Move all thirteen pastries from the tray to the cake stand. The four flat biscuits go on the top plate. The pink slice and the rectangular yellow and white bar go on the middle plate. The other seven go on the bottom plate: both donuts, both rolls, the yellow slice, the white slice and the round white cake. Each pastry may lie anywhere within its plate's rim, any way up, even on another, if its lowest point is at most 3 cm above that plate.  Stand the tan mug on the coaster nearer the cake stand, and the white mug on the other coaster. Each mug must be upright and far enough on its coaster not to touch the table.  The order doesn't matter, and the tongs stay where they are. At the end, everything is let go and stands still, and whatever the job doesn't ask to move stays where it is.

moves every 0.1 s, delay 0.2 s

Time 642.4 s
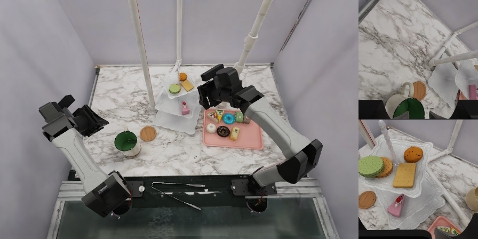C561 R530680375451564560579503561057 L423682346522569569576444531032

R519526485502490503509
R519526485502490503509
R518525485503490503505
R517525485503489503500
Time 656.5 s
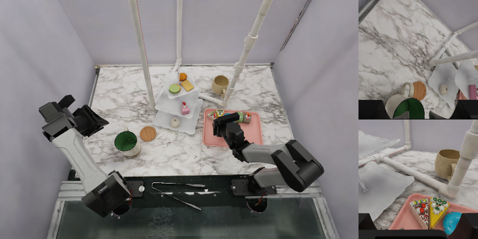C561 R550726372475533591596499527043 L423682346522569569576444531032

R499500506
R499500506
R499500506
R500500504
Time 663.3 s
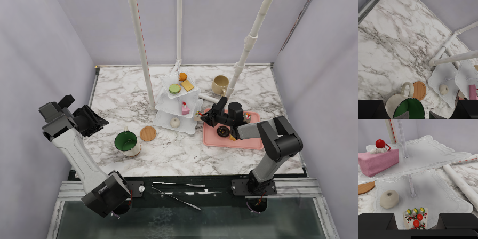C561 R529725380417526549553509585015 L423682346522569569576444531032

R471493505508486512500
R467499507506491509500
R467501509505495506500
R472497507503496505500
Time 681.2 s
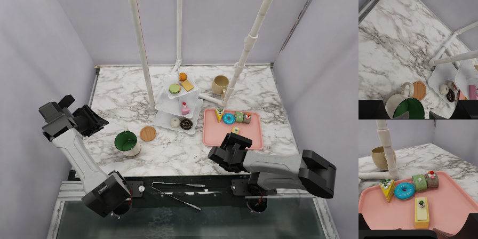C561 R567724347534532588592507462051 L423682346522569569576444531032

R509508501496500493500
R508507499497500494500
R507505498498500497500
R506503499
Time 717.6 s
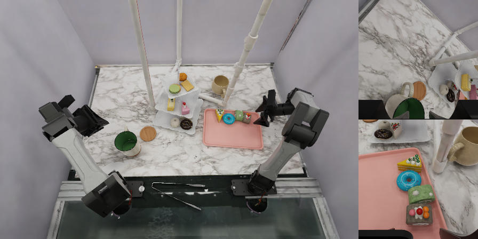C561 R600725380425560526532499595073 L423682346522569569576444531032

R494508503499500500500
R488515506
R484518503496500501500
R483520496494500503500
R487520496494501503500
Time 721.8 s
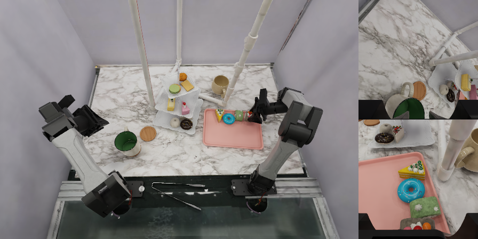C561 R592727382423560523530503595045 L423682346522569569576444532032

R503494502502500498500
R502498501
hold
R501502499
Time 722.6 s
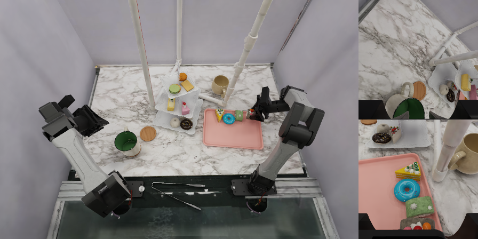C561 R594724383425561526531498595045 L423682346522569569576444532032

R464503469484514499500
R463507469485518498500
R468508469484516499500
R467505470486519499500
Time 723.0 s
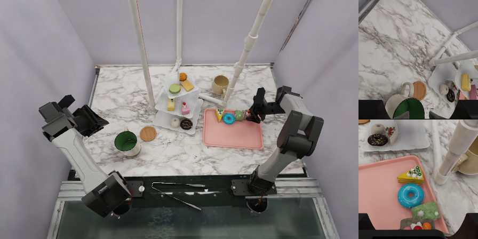C561 R587722379432566532540496592045 L423682346522569569576444532032

R466506475489523496500
R459504472490526496500
R458503471490529497500
R475509477489525498500
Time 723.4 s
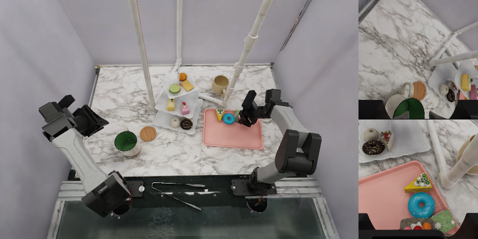C561 R576719374441569542553494585045 L423682346522569569576444532032

R477513478490526499500
R474513481493527498500
R473512480495523499500
R473511484497525499500
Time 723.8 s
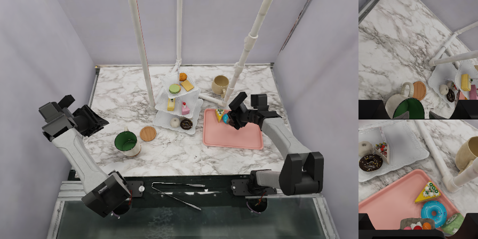C561 R565716369453571552569493572045 L423682346522569569576444532032

R473513486498527499500
R475514486498525499500
R475513489500526500500
R474511493503526500500
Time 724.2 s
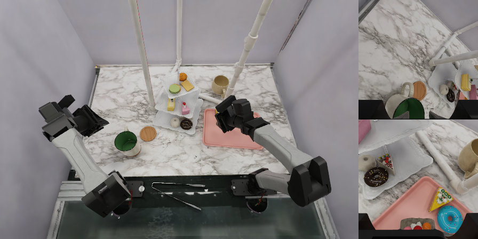C561 R552714365463570561580491560045 L423682346522569569576444532032

R473513494503524500500
R472514497503524500500
R468508501506524502500
R461501504509523504500
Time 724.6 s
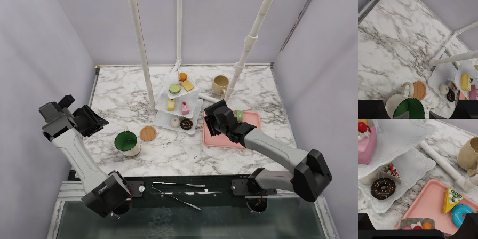C561 R541715362475568569589489544045 L423682346522569569576444532032

R472498505507518504500
R473502503507517504500
R469506500508518503500
R463510496508517503500
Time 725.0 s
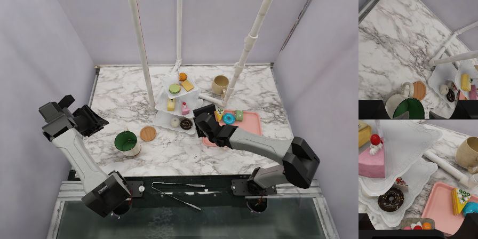C561 R530715361486562577595488527045 L423682346522569569576444532032

R462511497508517504500
R462509500510518505500
R461508501511517505500
R459509502512517506500
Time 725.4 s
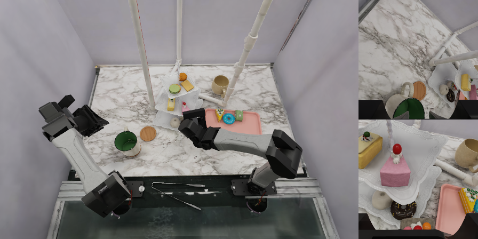C561 R518716361496556583598488513045 L423682346522569569576444532032

R459510505512516506500
R458511506513516507500
R458511507513515507500
R457512507514514507500
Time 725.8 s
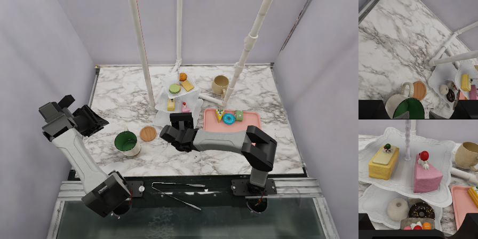C561 R505717362506547588600491498045 L423682346522569569576444532032

R458513508514512508500
R458514509514511507500
R458515509514511506500
R466515507512508506500
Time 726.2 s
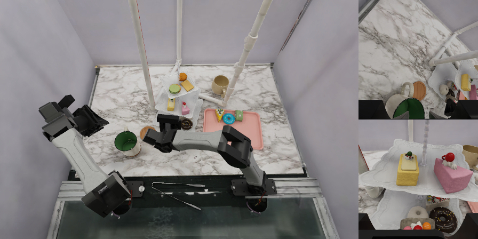C561 R492718365516537591599496484045 L423682346522569569576444532032

R469518507511507505500
R473519507510506500500
R480525514508505499500
R489532516506504499500
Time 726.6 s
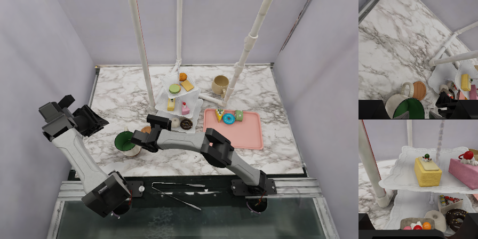C561 R482719369524528593597500475045 L423682346522569569576444532032

R499533516503503496500
R501526512502502496500
R504519513501501498500
R503514511500500501500
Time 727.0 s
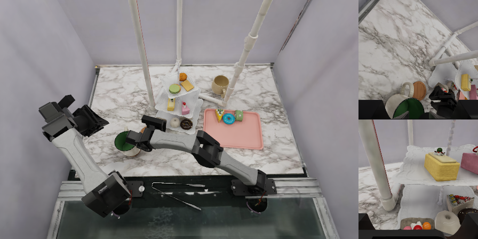C561 R478724373528523593596502471045 L423682346522569569576444532032

R507515505498500497500
R509512503498500496500
R504510504
R504511504
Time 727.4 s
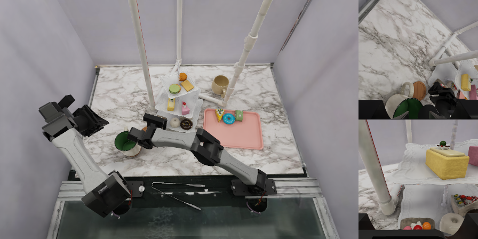C561 R477727377528522593595506470045 L423682346522569569576444532032

R505512504498499498500
R505514504
R506511502498499497500
R505509500498500497500
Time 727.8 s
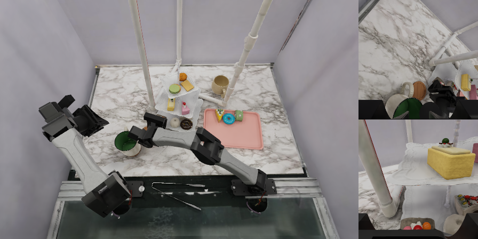C561 R477728379528522594595508470045 L423682346522569569576444532032

R504508498498500497500
R503508498
R501507499
R501508499
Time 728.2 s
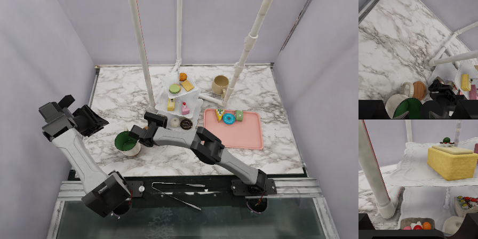C561 R478728380528522594595506470045 L423682346522569569576444532032

R501508499
R501507499
R501507499
R501507499
R501507499
R501507499
R501507499
R501506499
R502506499
R502506499
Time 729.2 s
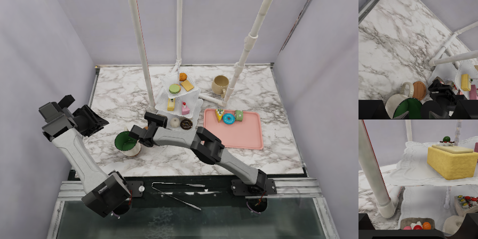C561 R478728380528522593595507470045 L423682346522569569576444532032

R502505499
R502505499
R502505499
R502505499
R502505499
R502505499
R502505499
R501504499
R501504499
R501504499
R501504499
R501504499
R501504499
R501504499
R501504499
R501503499
R501503500
R501503500
R501503499
R501503500499500499521
R500503500499500499521
R497497497500499501513
R495492494500498503500
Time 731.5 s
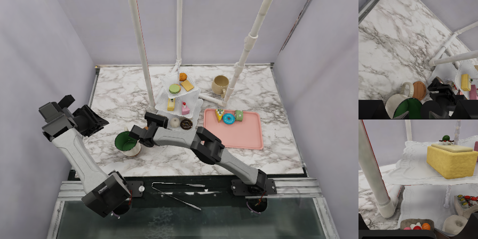C561 R478729380528522593595507470060 L423682346522569569576444532032

R495487491500498503500
R496482490499498504500
R498470486499497505500
R500459483499496506500
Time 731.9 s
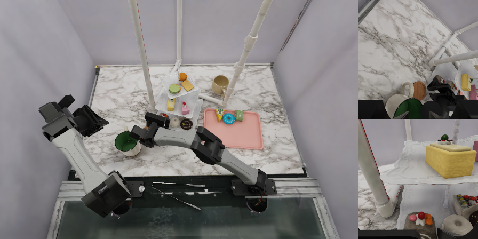C561 R478729380528523593595507470066 L423682346522569569576444532032

R507460476499496507500
R512460472501495509500
R510460474502496511500
R511461478502496511500
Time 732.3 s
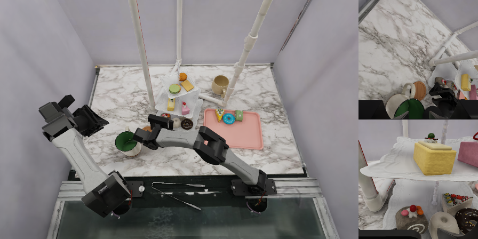C561 R485730375528525593596499471066 L423682346522569569576444532032

R512459483502496513500
R516459484502496513500
R505457489502496512500
R506459492502496511500
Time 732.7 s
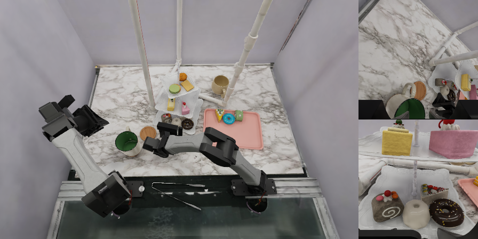C561 R497732367527526593596494474066 L423682346522569569576444532032

R510461494502496512500
R520462494501496511500
R511461498501496511500
R512462501501496510500
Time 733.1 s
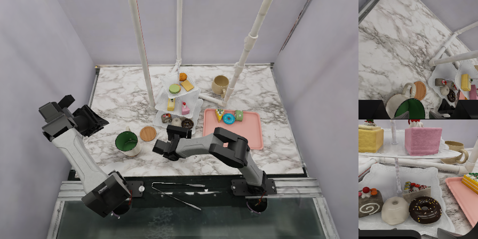C561 R507732363524528593597494476066 L423682346522569569576444532032

R517465504501497509500
R526466505500497507500
R516466506501497508500
R515466507501496508495
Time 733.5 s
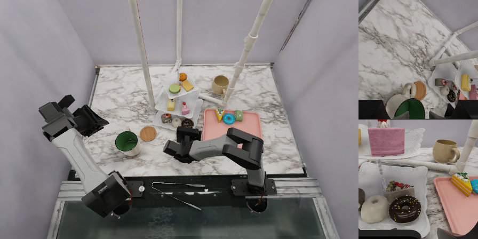C561 R518732360522530593598494479065 L423682346522569569576444532032

R517468508501495509495
R525468509500494508491
R512469509501495507494
R511469510501494507500
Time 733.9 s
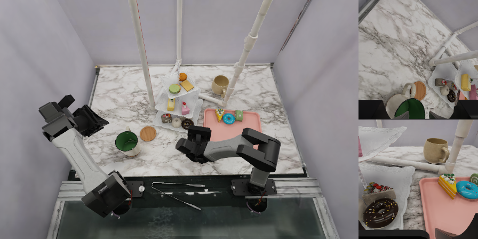C561 R530731361520532593598495481057 L423682346522569569576444532032

R513469511502493508500
R523468513502493508500
R523467515503492508500
R522468517503491508500
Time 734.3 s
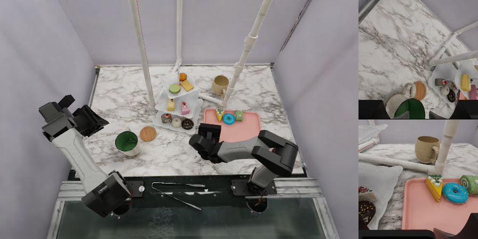C561 R541730362518535592598494483053 L423682346522569569576444532032

R521468518504490507500
R521467519505490507500
R520466520506489506500
R520464521507489506500
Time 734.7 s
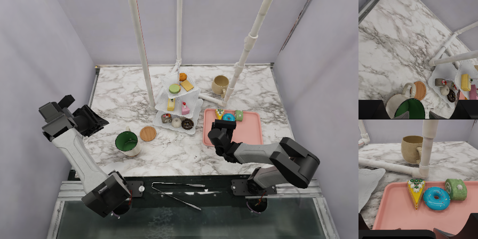C561 R556729364515539591599496485052 L423682346522569569576444532032

R507465518508489506500
R507465519509489505500
R513464520509490505500
R524462522510492504500
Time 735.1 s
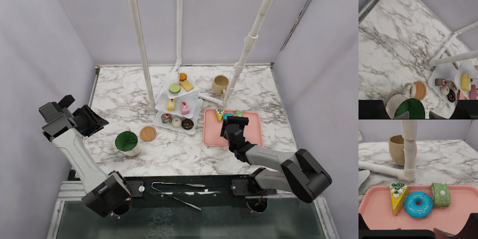C561 R567729367511542590599497489052 L423682346522569569576444532032

R511462520511492504500
R506464522510492502500
R505464524510494502500
R510461527511497502500
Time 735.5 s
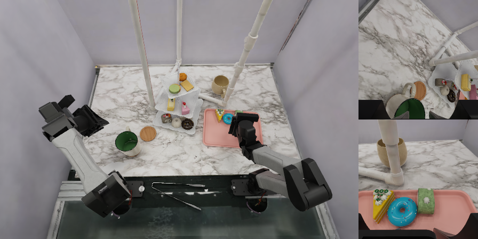C561 R577727370510543590599499490052 L423682346522569569576444532032

R508458530512497502500
R503453531514497502500
R499454531514497502500
R497457529513497501500
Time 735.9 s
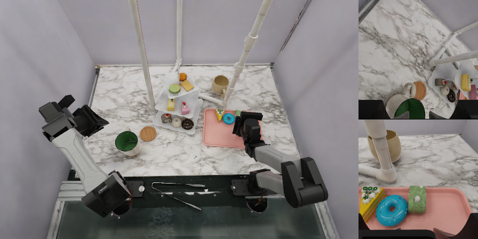C561 R582730371510547588599499490052 L423682346522569569576444532032

R497461528512498501500
R498461528513499501500
R498461528513500501500
R499460529513500501500
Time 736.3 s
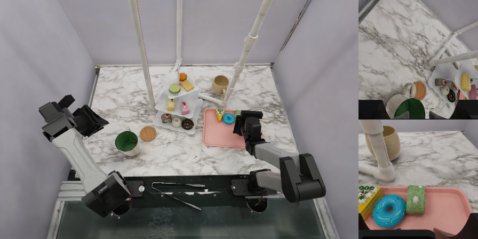C561 R583732371509550586600498491052 L423682346522569569576444532032

R499458529513500501500
R498455529515500501500
R497454529515499501500
R497455528515499501500
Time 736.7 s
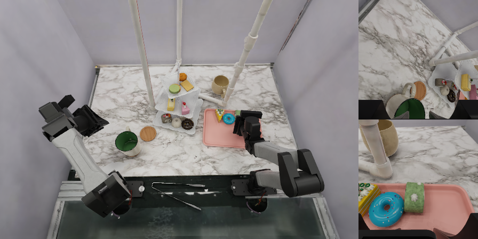C561 R583734372509552585600498490052 L423682346522569569576444532032

R497455528515499501500
R497454528515499501500
R497459524514499501500
R498469516510499501500
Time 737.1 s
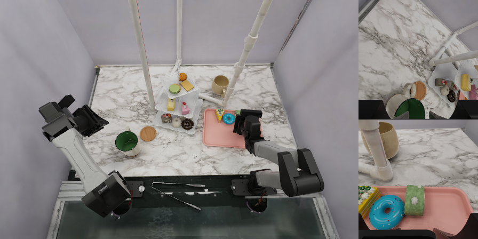C561 R583732374509550586600498490052 L423682346522569569576444532032

R499485507505500501500
R500495502
hold
hold
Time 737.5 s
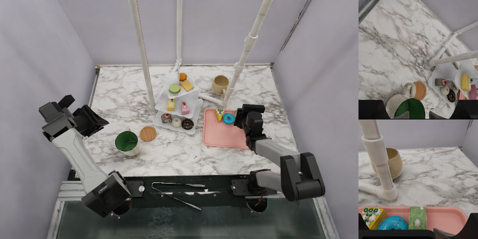C561 R583723379508541591600500491052 L423682346522569569576444532032

R501508508499503501500
R502514514498506501500
R504519515496507501500
R504520512496506501500
R504516511498504500500
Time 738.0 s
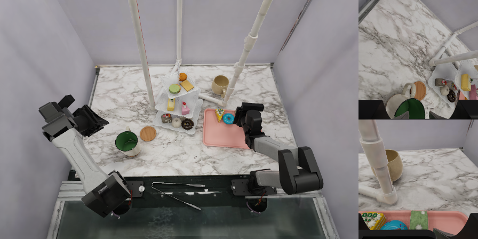C561 R582724382509541591600500490052 L423682346522569569576444532032

R504514510498503500500
R504513507498502499500
R504512506
R503512506
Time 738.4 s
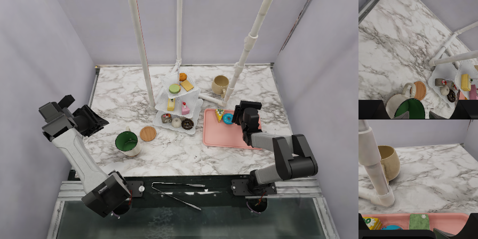C561 R583728386511542590599501488052 L423682346522569569576444532032

R503512506497501499500
R502513505497500499500
R502510504
R501510501
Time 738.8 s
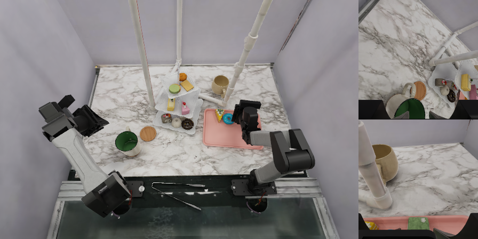C561 R583730388511542590599500487052 L423682346522569569576444532032

R501508500
R500507500
R500507499
R500507499
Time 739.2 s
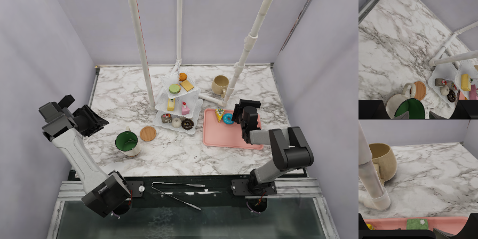C561 R584731389512543590599500487052 L423682346522569569576444532032

R500506499
R500503499
hold
hold
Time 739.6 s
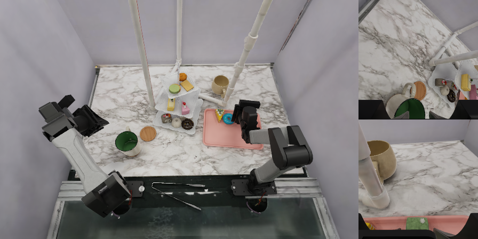C561 R584732389512544589599499487052 L423682346522569569576444532032

hold
R500500500500500500495
R500500500500500500495
R499491502502500500490
R499482504505500501490
R499477502504500501490
